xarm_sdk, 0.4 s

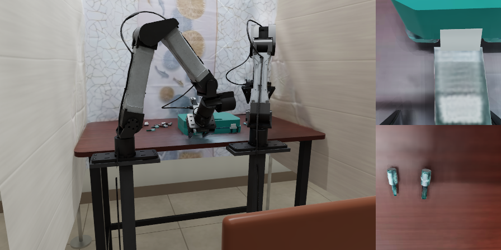R 349 -404 120, 0 1 -100, 0 -100 -1, 97. L 157 -47 21, 65 4 -76, 1 -100 -5, 54. Camera -862 240 291, 95 -24 -21, -24 -97 0
right.set_servo_cartesian([349.0, -403.7, 119.9, -179.2, -0.2, 0.0])
right.set_gripper_position(840)
left.set_servo_cartesian([156.6, -47.1, 20.7, -176.2, -40.7, -2.0])
left.set_gripper_position(465)

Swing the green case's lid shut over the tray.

right.set_servo_cartesian([349.0, -403.7, 120.0, -179.2, -0.2, 0.0])
right.set_gripper_position(848)
left.set_servo_cartesian([165.1, -49.7, 81.2, -178.6, -44.3, 0.0])
left.set_gripper_position(817)
